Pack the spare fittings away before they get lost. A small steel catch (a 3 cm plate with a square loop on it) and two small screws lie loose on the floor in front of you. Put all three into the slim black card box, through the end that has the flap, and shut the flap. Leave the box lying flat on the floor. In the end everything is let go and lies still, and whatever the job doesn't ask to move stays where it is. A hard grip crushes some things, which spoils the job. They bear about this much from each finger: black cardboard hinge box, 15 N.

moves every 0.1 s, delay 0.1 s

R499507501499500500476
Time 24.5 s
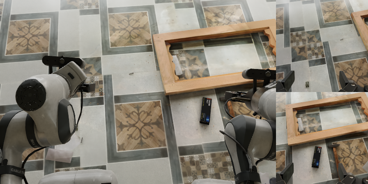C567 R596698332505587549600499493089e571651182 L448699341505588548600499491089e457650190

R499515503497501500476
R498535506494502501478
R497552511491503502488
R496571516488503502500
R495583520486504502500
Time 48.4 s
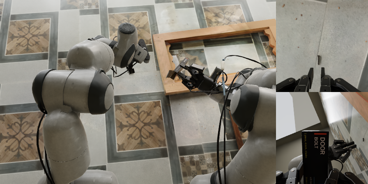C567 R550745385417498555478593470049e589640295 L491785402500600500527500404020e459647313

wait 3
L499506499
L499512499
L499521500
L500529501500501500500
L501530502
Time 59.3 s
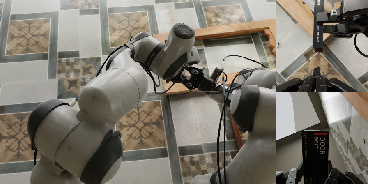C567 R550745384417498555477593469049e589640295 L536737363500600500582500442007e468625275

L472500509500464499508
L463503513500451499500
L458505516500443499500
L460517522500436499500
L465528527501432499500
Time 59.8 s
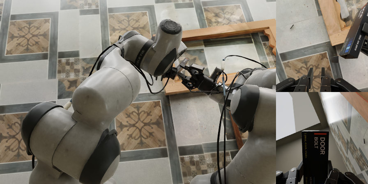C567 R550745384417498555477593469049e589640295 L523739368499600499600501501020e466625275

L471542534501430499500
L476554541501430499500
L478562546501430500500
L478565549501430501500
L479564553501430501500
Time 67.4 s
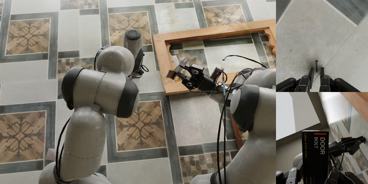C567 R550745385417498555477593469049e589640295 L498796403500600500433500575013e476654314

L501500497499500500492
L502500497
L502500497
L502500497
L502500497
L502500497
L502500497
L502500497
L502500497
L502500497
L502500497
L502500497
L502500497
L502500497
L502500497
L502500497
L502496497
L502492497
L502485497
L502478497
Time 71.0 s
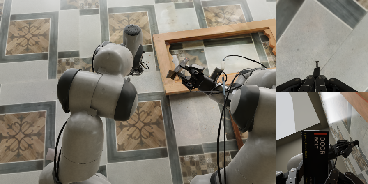C567 R550745385417498555478593469049e589640295 L498788401500600499433501575002e475649311

L500501503
L500501503
L500501503
L500501503
L500501503
L500501503
L500501503
L501501503
L501501503
L501501502
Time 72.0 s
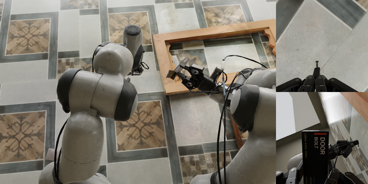C567 R550745385417498555478593469049e589640295 L498788402500600499433500575001e475649311

L501501502
L500501502
L501498499500505500498
L503494495500511500498
L507483486500525499498
L511472477500538499498
L514459466499552498498
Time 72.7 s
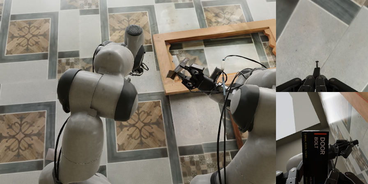C567 R550745385417498555478593469049e589640295 L499786401498600501448499585002e474647309

L513449456499560498498
L511443449498565499498
L509441444498568500498
L508442442498569500498
L508443441498570500498
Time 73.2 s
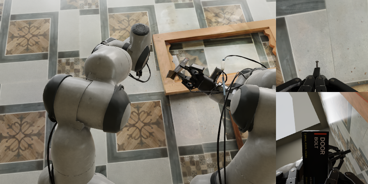C567 R550745385417498555478593469049e589640295 L507769390500600502524498597001e469637298

L509446442498570501498
L510448443498570501498
L514451445499570501498
L518453446499569501498
L525456447498569501498
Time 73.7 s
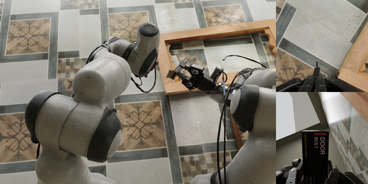C567 R550745385417498555478593469049e589640295 L513753377500600502586499551001e466628283

L530459448497569500498
L535463451497567500498
L537466454497565500498
L539478470497555499498
L541488485496546499498
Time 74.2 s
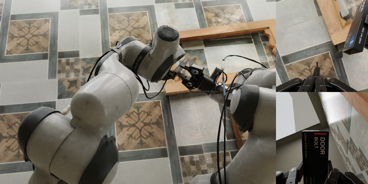C567 R550745385417498555478593469049e589640295 L525739364499600504596502470001e466624271

L533498499495530499498
L526505508495518499498
L515508508495510500498
L508508504495506500498
L504505500496505501498
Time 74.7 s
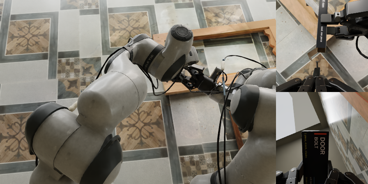C567 R550745385417498555478593469049e589640295 L536737364501600503583501444001e468625273

L501501497496504501498
L500499495497504501498
L500499494497504501498
L500499495497503500498
L501500496
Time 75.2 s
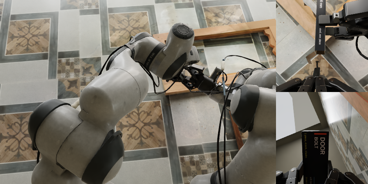C567 R550745385417498555478593469049e589640295 L536738364500600502581501441001e469626275

L501500498
hold
hold
hold
hold
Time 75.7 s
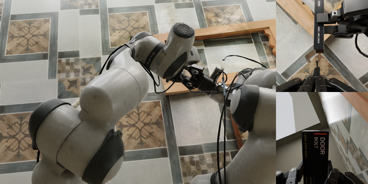C567 R550745385417498555478593469049e589640295 L536738364500600500580500440001e469626275

hold
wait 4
L501502502
L503504504
L505506507
L507508510
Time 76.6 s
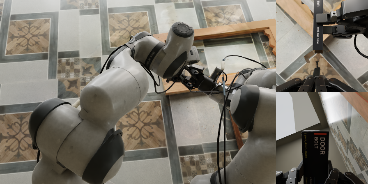C567 R550745385417498555478593469049e589640295 L537738364501600499580499440001e469626276

L507509511
L507509511
L506509511
L506508511
L505507511503499502498
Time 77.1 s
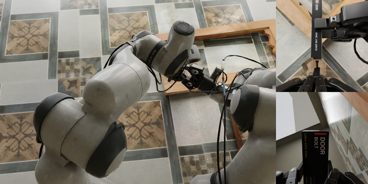C567 R550745385417498555478593469049e589640295 L539741366502600497580497440001e470627280

L505507511503499502498
L504505510503499502498
L502504509503499502498
L501503507504499502498
L500502506504499502498
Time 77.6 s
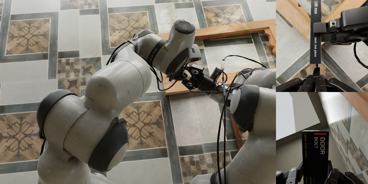C567 R550745385417498555478593469049e589640295 L540742367502600497580496440001e471628282

L500502506504499502498
L500502506504499502498
L501502505503499502498
L501502503
L501502502
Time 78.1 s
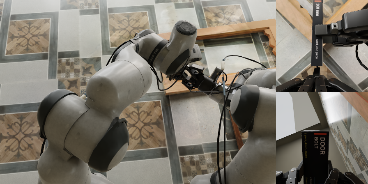C567 R550745385417498555478593469049e589640295 L540742368501600499580499441001e471629282

L500501501
hold
L498500501
hold
hold
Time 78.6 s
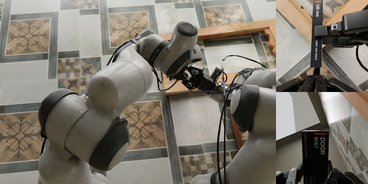C567 R550745385417498555478593469049e589640295 L541743369500600500581500441001e471629283

hold
hold
hold
L500499500500501500514
L500499500500501500505
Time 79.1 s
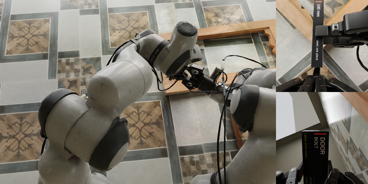C567 R550745385417498555478593469049e589640295 L540743369500600500581500441002e472629283

hold
L500499500500501500495
hold
hold
hold
hold
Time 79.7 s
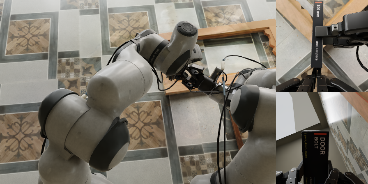C567 R550745385417498555478593469049e589640295 L541743369500600500581500441006e472629283

hold
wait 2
L495499493
L491498487
L477499472500501501518
L463499458500502501518
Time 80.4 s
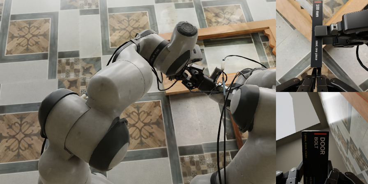C567 R550745385417498555477593469049e589640295 L540743368500600500580500440008e471628281

R500499500498500501500 L444506453500506504515
R500500500495500503500 L430513453499510505506
R500499500492500505500 L417522455499514507500
R500499500490500506500 L410529458498516509500
R500499500489500507500 L406533459498518510500
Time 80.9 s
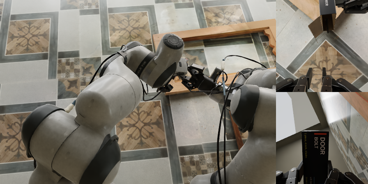C567 R550745385417498555475591466049e589640295 L520747357492600498572504430024e466624271

R500499500489500508500 L405534460498519511500
R500499500489500508500 L406534460497520511500
R501500500488500508500 L407533460497520511500
R501501500488501508500 L408533460496520510500
R501501500488501508500 L409533460495520510500
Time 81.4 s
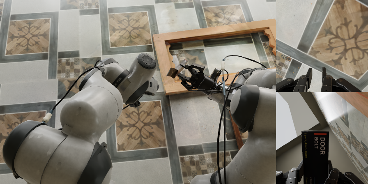C567 R550745385417498555468583455049e589640295 L482762346474596497549510413024e461622264

R501501500489501508500 L410533459494520510500
R501500500489501508500 L411533459493520510500
R501500500492501506500 L413533460492520509500
R501500500495501505500 L415534460491519509500
R501500500497501503500 L424534463491517507500
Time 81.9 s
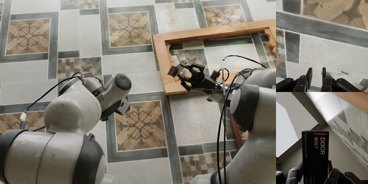C567 R550745384417498555463576447049e589640295 L450773336459591498525509404024e457622264

R501500501497501503500 L434534466490515506500
R502500501498501502500 L453528473492511504500
R502499501498501502500 L469523479494507502500
L487516486497503500500
L497511492
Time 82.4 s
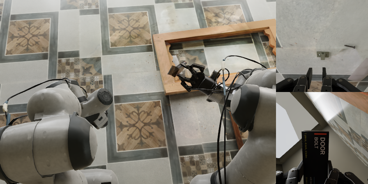C567 R550745384417497555461575446049e589640295 L425782328449586496507500400024e453623271

L503507495
L504505497
L504505497
L504505497
L503504496
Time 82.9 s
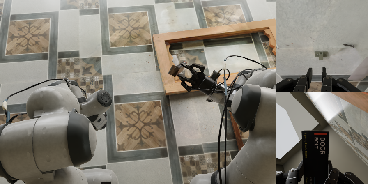C567 R550745384417497556461574446049e589640295 L425782327449586497506500400024e452624273

L502503496
L501502497
L501501497
L501500498
L501499498
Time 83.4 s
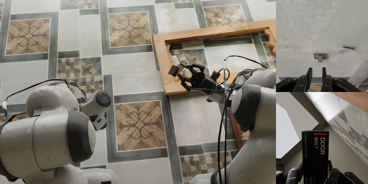C567 R550745384417497556460574446049e589640295 L425784327450587496507500400024e452624274

hold
hold
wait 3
L500502499
L500506499
L500511498500501500500
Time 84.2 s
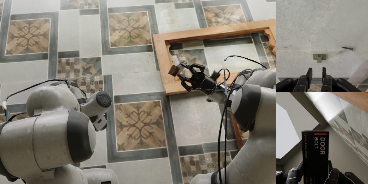C567 R550745385417497556460574446049e589640295 L425784326450587497507500400024e452624275

L500515497
L501520498
L500522499
L500522501
L499521504
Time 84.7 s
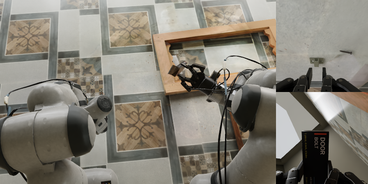C567 R550745385417497556460574446049e589640295 L426788325450587498506501400024e451625278

L498518506
L497515506
L497511506
L497508506
L497506506
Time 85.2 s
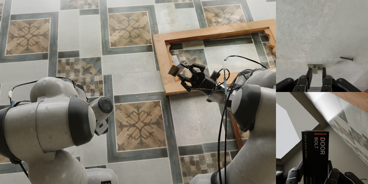C567 R550745385417497556460574446049e589640295 L426792324450587497506500400024e450627283

L497505506
L497505505
L497505504
L498504502
L499503501
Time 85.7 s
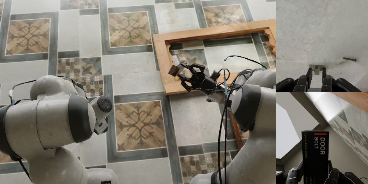C567 R550745385417497556460574446049e589640295 L426792325450587497506500400024e450628285

hold
hold
L502499501
L502498500
L501498500
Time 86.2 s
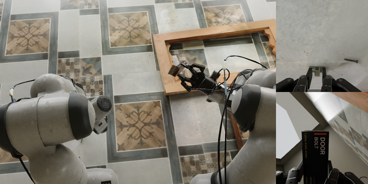C567 R550745385417497556460574446049e589640295 L425793326451587496507500400024e450629287

hold
L500498499
L499498499
L499498499
L500498499
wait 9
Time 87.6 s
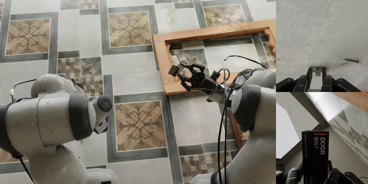C567 R550745385417497556460574446049e589640295 L426793326450587497506500400024e450629286

hold
hold
hold
hold
L499500500500500500476
L499500500500500500476
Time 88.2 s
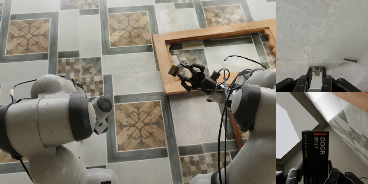C567 R550745384417497556461574446049e589640295 L426793326450587497506500400023e450628286

L499500500500500500479
L499500500500500500488
L499500500500500500489
L499500500500500500489
L499500500500500500489
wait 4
L499493500
L500486501
L504473506498501496490
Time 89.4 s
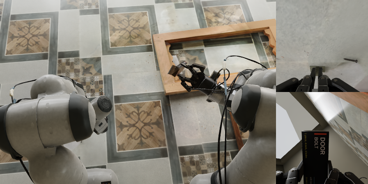C567 R550745384417497556461574446049e589640295 L426793326450587497506500400011e450628285

L509461512496502492490
L519465525494505484490
L527473535493508477490
L535485544492510470490
L539495551491511466490
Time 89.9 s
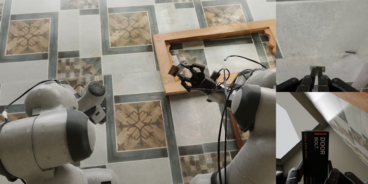C567 R550745384417497556461574446049e589640295 L431783332465593491504492400011e451624274

L543502558491512464490
L546506564491513462490
L547509566490513461490
L547511567490513460490
L546513568491512459490
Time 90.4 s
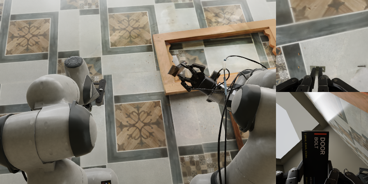C567 R550745384417497556461574446049e589640295 L447778350509598482484484403011e450627282

L544514568492511459490
L544514567493510459490
L545514568495509458490
L546513568496508458490
L545512569497507457490
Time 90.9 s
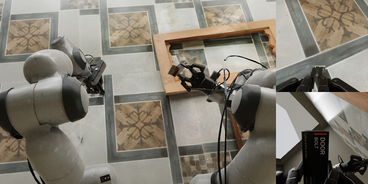C567 R550745384417497556461574446049e589640295 L460779368545585471466486407010e443639301

L540515563498506462490
L535518557498504466490
L526526542499502475490
L518531531499501483490
L512530520499500489490
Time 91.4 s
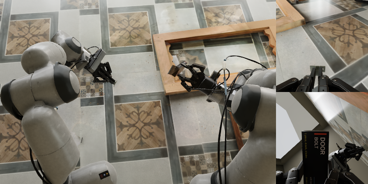C567 R550745384417497556461574446049e589640295 L472783383570562464456497410010e432659318

L509526514499499492490
L508519511499499493490
L507513510499499494490
L507510509499499495490
L507508508499499496490
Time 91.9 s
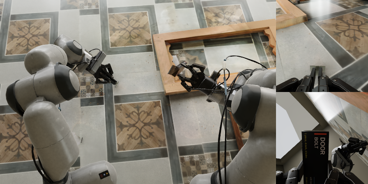C567 R550745384417497556461574446049e589640295 L473791386572559464456499410011e430668322

L507506507499499496490
L506505506499499496490
L506505506499499496490
L506505505499499496490
L506505505499499496490
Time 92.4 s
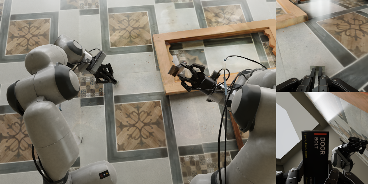C567 R550745384417497556461574446049e589640295 L474792386573558464456500410010e429670323

L504504504499499497490
L502504503
L501504502
L500503501
L500503500
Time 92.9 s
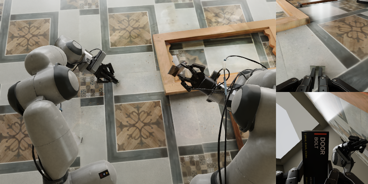C567 R550745384417497556461574446049e589640295 L475792387575555464456500410010e428672324

L500503500
L500503500
L500502500
L500501500
L500501500500500502514
L500501500500500502513
L500501500500500502513
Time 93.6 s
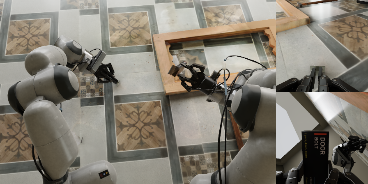C567 R550745384417497556461574446049e589640295 L475792387575555464456500410014e428673324

L500499499500500501506
L499497499
L499497499
L499497499
L499497499
L499496499
L499496499
L499497499
L497492499
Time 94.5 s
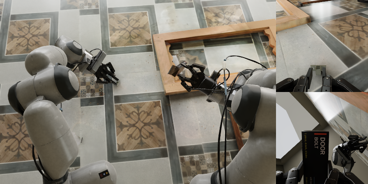C567 R550745384417497556461574446049e589640295 L475793388575555464457501410024e428673324

L494487500
L489477501498500502510
L484469502497499503510
L486472497493494510507
L490478493489489517500
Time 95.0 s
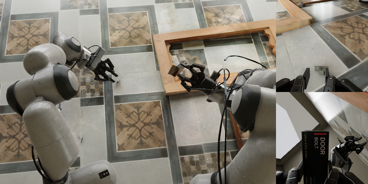C567 R550745384417497556461574446049e589640295 L473787391574558466459499409035e429669322

L495486486485482525500
L500492482483477532500
L503495479482472536500
L503495477483469538500
L502496477485466537500
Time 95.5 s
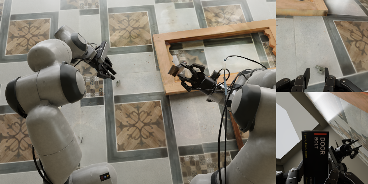C567 R550745384417497556461574446049e589640295 L473782391559577474495471404034e440654316

L500497476488464536500
L498501476491462534500
L497504477493461533500
L497506477496459531500
L498508479498458530500
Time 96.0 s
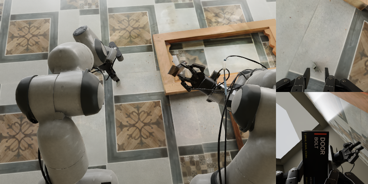C567 R550745384417497556461574446049e589640295 L475783387533593486548471417034e454642307

L498508480501460527500
L498508482503463524500
L497506485503471518500
L495505488503478513500
L493503491502487508500
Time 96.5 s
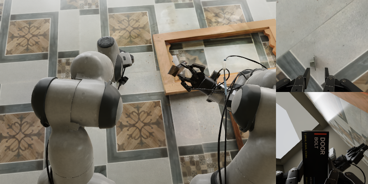C567 R550745384417497556461574446049e589640295 L477785383506600498586494449034e465638301

L491501494501493505500
L491500495500498503500
L491500495
L493500495
L494501495
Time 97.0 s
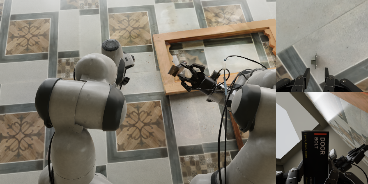C567 R550745384417497556461574446049e589640295 L477786382501600500590499457034e467637299

L496501496
L498500497
hold
hold
hold
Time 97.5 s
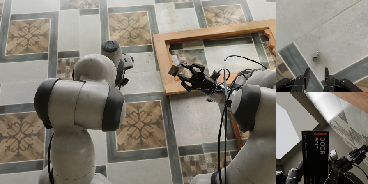C567 R550745384417497556461574446049e589640295 L475786381500600500590500456034e467637299

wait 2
L499506502
L499511502
L499517503
L499523503500501500500
L499525503
L500525503
